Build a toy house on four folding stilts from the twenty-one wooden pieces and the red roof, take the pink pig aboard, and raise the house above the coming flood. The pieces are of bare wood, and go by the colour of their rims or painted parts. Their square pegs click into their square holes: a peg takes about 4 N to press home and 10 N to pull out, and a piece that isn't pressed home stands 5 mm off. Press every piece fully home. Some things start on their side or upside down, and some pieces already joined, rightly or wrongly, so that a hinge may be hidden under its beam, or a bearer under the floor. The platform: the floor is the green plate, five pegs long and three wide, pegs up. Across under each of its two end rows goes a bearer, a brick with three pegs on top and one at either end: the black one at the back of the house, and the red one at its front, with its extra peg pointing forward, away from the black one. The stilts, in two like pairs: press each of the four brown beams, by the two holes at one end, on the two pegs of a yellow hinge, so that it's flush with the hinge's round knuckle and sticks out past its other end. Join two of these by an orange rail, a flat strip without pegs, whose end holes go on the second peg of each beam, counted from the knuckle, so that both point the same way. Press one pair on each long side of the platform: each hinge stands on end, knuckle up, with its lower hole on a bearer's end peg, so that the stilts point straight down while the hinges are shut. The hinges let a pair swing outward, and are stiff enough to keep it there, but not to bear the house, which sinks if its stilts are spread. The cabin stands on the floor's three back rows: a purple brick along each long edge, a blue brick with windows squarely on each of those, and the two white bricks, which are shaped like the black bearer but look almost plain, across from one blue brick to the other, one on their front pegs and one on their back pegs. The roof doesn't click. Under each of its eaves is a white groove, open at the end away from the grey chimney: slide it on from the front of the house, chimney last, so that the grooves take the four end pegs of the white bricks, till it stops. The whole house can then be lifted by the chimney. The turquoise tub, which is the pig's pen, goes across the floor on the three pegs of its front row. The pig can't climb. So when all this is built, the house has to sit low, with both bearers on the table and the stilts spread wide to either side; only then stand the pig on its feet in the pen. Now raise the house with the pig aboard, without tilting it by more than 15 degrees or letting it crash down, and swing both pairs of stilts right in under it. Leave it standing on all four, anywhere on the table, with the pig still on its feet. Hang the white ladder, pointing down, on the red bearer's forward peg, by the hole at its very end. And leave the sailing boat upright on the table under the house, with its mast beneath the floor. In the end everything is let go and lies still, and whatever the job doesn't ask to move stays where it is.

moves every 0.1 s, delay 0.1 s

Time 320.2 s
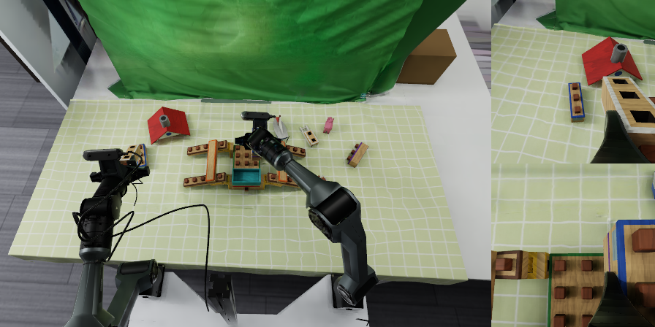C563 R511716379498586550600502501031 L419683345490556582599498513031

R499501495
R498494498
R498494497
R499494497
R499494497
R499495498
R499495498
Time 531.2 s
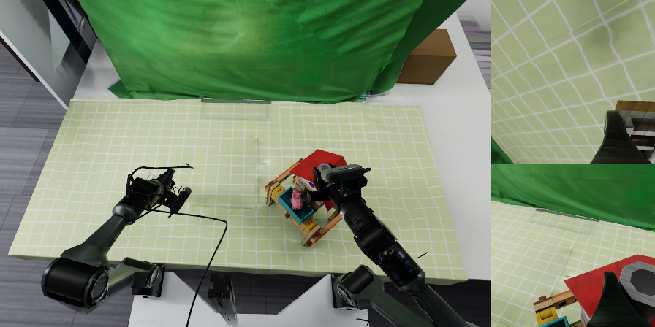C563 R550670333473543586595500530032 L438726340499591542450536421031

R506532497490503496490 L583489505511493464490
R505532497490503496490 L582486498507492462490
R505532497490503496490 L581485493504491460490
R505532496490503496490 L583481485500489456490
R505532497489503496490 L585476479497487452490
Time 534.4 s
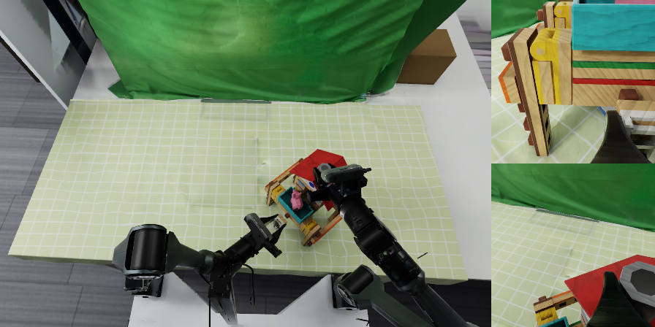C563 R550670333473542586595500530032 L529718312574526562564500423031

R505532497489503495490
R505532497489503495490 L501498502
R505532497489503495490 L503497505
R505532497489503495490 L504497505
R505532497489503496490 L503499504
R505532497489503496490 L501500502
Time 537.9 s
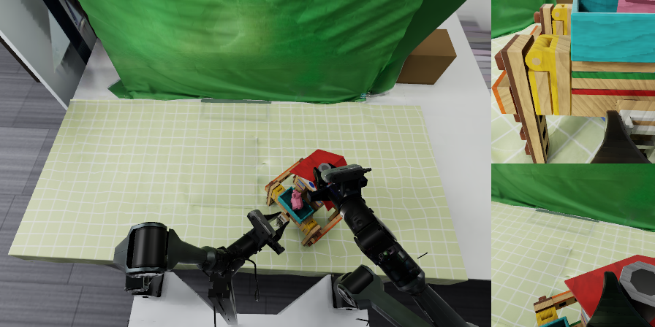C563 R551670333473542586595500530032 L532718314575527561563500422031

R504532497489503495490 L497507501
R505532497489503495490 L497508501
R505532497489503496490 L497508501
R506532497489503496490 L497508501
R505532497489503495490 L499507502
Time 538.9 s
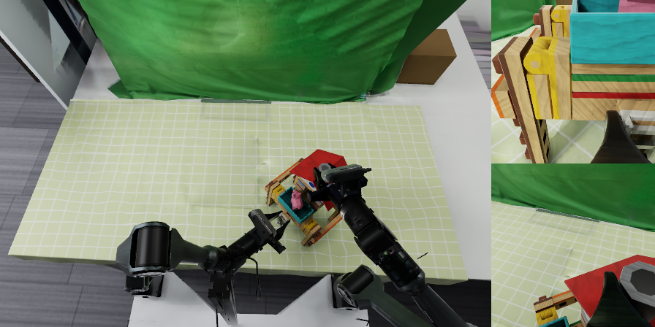C563 R551670333473542586595500530032 L532718315575526561563501422031

R504532497489503495490
R505532497489503496490
R506532497489503496490
R505532497489503495490
R504532497489503495490
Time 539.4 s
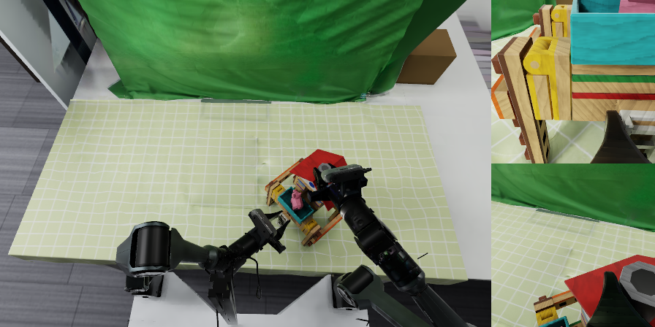C563 R551670333473542586595500530032 L533718315575526561563501422031

R505532497489503496490
R506532497489503496490
R505532497489503495490 L502497504501499499490
R504532497489503495490 L505493507502499498490
R505532497489503496490 L505490508503498497490
R506532497489503496490 L504488509503498496490
R505532497489503495490 L504487509504498496490
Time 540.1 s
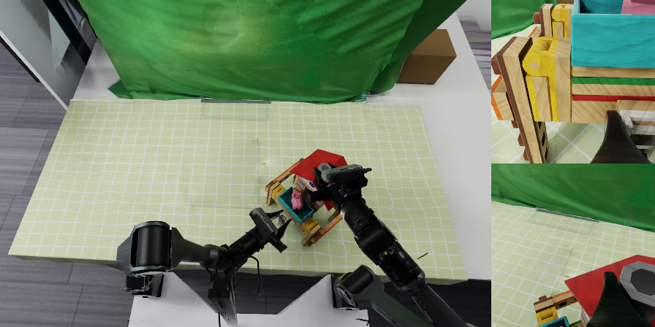C563 R551670333473542586595500530032 L533718315575527561563500423031

R504532497489503495490 L504486509504498495490
R504532497489503496490 L504486509504498495490
R505532497489503496490 L503486509504498496490
R505532497489503496490 L501491505503499498490
R504532497489503495490 L500496502502500499490
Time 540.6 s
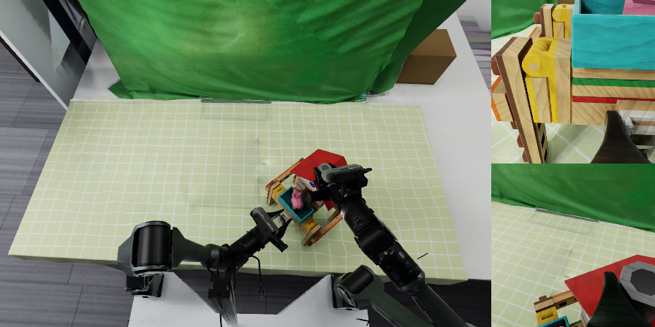C563 R551670333473542586595500530032 L534718316575527561564499423031

R504532496489503495490 L499498500
R505532497489503496490 L499500499501500500490
R505532497489503496490
R505532497489503495490
R504532496489502495490
R504532496489503496490
R504532497489503496490
R505532497489503496490
R505532497489503496490
R505532497489503495490
R504532496489502495490
R503520499493502497490
R503508501497501499490
R504502502499501499490
R505496504501501499490
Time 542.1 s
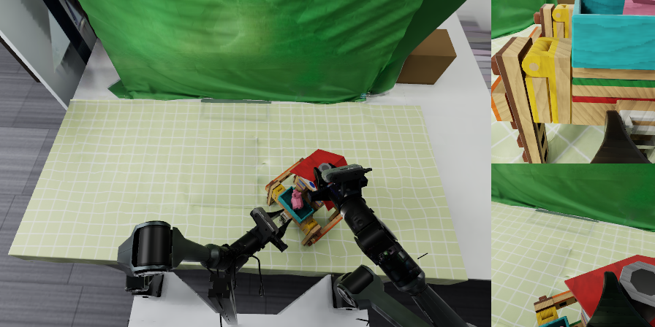C563 R551670333473542586595500530032 L534718316575527561564499423031

R507497504501501498490
R509499505501502496490
R506500503500502497490
R503500502499501499490
R505500503500502498490
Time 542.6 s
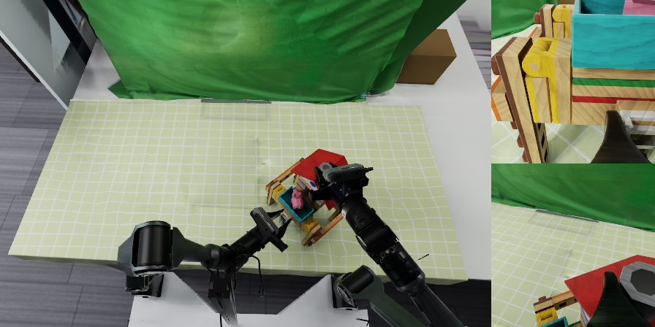C563 R551670333473542586595501530032 L534718316575527561564499423031

R507499504501502496490
R505500502500502497490
R502500502500501499490
R501500501
R501500501499500500490
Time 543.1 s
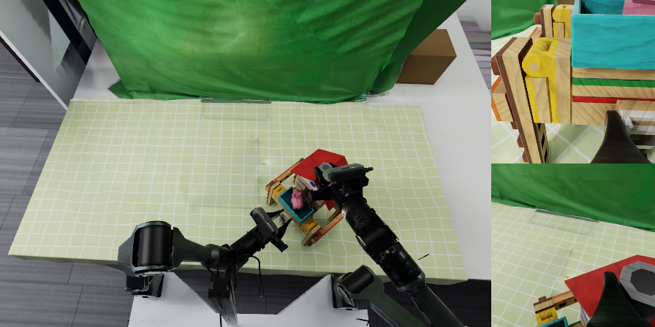C563 R551670333473542586595501530032 L534718316575526561564499423031

hold
hold
hold
hold
hold
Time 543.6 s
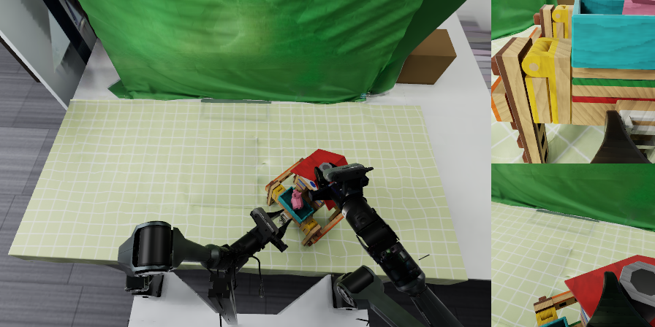C563 R551670333472542586595501530032 L534718316575526561564500423031

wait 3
R501500501500501500520 L500500500501501501515
R501500501500501500520 L500500500501501501515
R501500501500501500516 L500500500500500500512
R498495502
R502480491503499500500 L492492491
R506467479503499500500 L483485482499501500500
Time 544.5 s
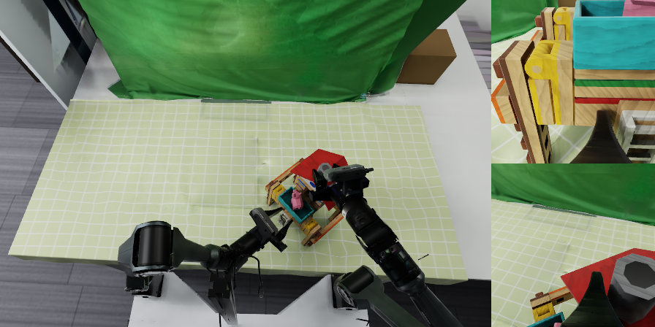C563 R552671333474545586596501528050 L533718316574525562563502423044

R514451484507502503500 L473474475499501498500
R522440493511507507500 L469468472499500495500
R536445504512514506500 L466465473498499492500
R547454509511520505500 L464463476497499490500
R558468508509525502500 L463483481497499496500
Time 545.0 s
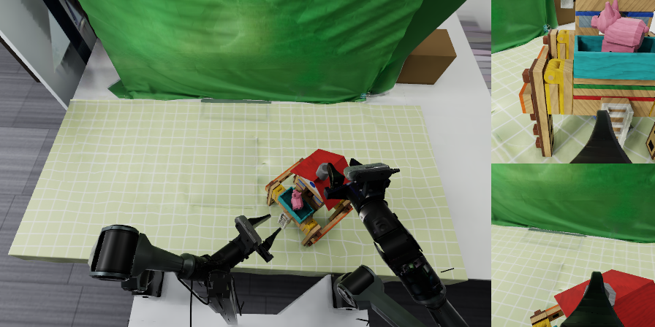C563 R560654329481536591598503519050 L522706306577521561562498422044

R561477505507527501500 L464505485498499502500
R563481499506527500500 L472521491499499508500
R565481495506529500500 L479526495500499509500
R563481488506528499500 L489517498499499506500
R560481483507528499500 L495508499
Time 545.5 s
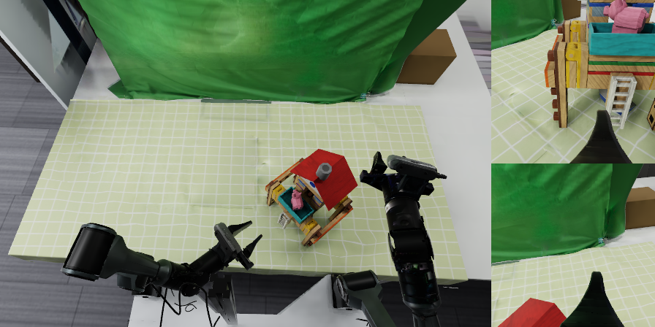C563 R587649330521531593597503477050 L509708302575524561563500423044

R560481477506529497500 L499504499
R559481472507529497500 L500503498
R557481465506530497500 L500503498
R554481460506530497500 L500503499
R548480455506529496500 L500503499
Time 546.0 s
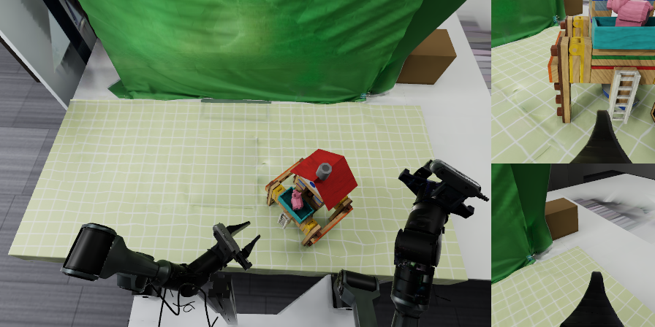C563 R612646319559527576579502438050 L508709302574525562564501423044

R545481450505530496500 L501502499
R540482446504530496500 L501502499
R536482443504530495500 L501502499
R530483439504530495500 L501502499
R524483437504530495500
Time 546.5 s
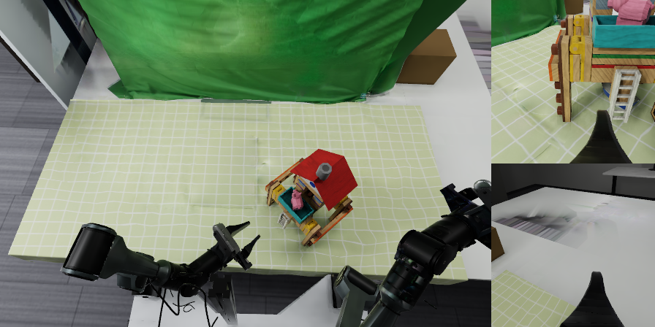C563 R630642298587522544545502411050 L508709302574526562564501423044

R517482435503530495500
R512482433503531494500
R505482431502531494500
R500483430502531494500
R493483431501531494500
